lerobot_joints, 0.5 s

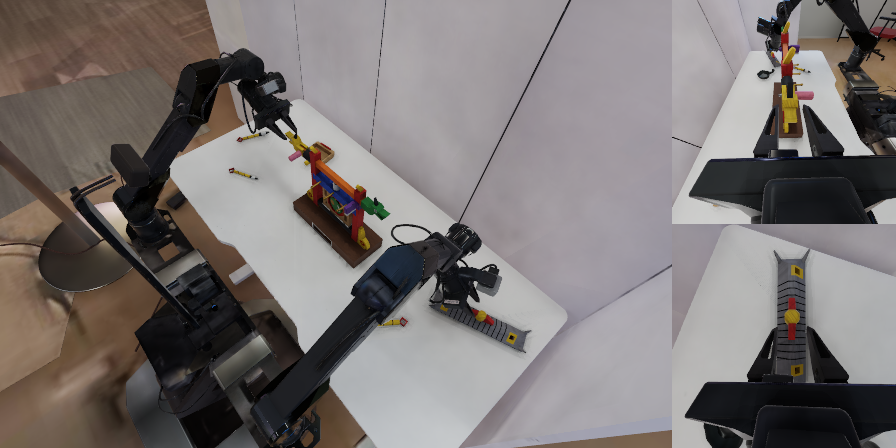R joints 0 146 -106 31 -39 63, 501 -435 66, 25 -64 -73, -94 -35 -1, 40. L joints 2 144 -134 86 -77 97, 422 187 243, 2 -97 -26, -100 -2 -2, 35. Camera 30 -471 900, 37 43 -82, 76 -65 0
{"right_j1.pos": 0.0, "right_j2.pos": 146.0, "right_j3.pos": -106.3, "right_j4.pos": 31.2, "right_j5.pos": -38.9, "right_j6.pos": 63.1, "right_grip.pos": 41, "left_j1.pos": 2.1, "left_j2.pos": 143.8, "left_j3.pos": -134.3, "left_j4.pos": 85.6, "left_j5.pos": -76.6, "left_j6.pos": 96.5, "left_grip.pos": 36}

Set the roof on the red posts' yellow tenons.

{"right_j1.pos": -1.6, "right_j2.pos": 148.4, "right_j3.pos": -106.6, "right_j4.pos": 27.9, "right_j5.pos": -38.6, "right_j6.pos": 61.2, "right_grip.pos": 42, "left_j1.pos": 2.1, "left_j2.pos": 143.8, "left_j3.pos": -134.3, "left_j4.pos": 85.6, "left_j5.pos": -76.6, "left_j6.pos": 96.5, "left_grip.pos": 37}
